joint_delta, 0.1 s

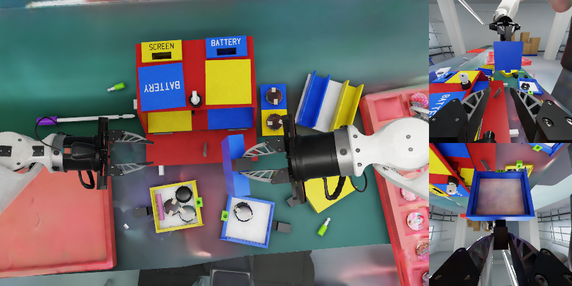R joints 42 -47 -72 -113 -93 32 -41, 317 -21 290, -11 93 -36, -99 -12 -1, 22. L joints -8 -24 54 -85 -79 -42 -61, 344 180 175, 0 -97 -26, -100 0 0, 38. Camera 301 -1 868, 9 5 -99, 0 -100 -5

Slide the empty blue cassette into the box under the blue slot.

R528424548452409408526485 L500500500500500500500501
